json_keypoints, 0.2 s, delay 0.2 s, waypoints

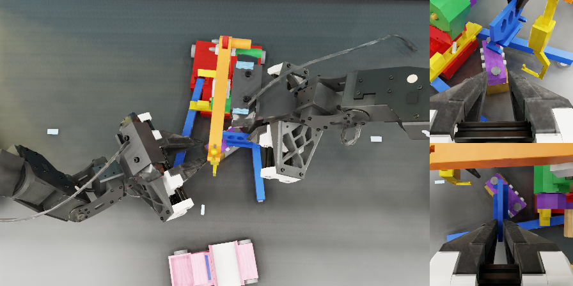R 57 -49 101, 3 52 -86, 100 -6 -1, 4. L 40 26 64, 43 -80 -42, -88 -47 0, 20. Camera -149 -10 780, 27 2 -96, 3 -100 -1
{"right": {"points": [53.8, -111.1, 204.1, 44.9, -48.4, 101.4, 68.8, -49.9, 101.3]}, "left": {"points": [-11.5, 122.0, 114.1, 22.2, 16.4, 63.9, 57.6, 35.4, 63.9]}}

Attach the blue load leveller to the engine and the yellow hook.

{"right": {"points": [55.7, -115.8, 198.1, 49.6, -54.7, 94.5, 69.5, -56.0, 94.5]}, "left": {"points": [-13.1, 121.2, 113.6, 23.4, 16.5, 63.7, 57.4, 35.7, 63.6]}}
